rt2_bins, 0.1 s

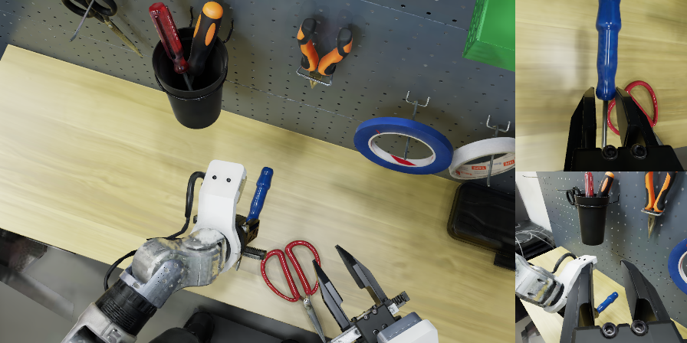R 250 -69 315, 63 78 -1, 78 -63 -1, 24. L 300 41 86, 49 -21 -85, 5 -96 27, 17. Camera 159 -20 964, 24 8 -97, 33 -94 0

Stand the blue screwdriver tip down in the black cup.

0 130 130 127 131 132 128 102 127 127 132 125 119 124 255
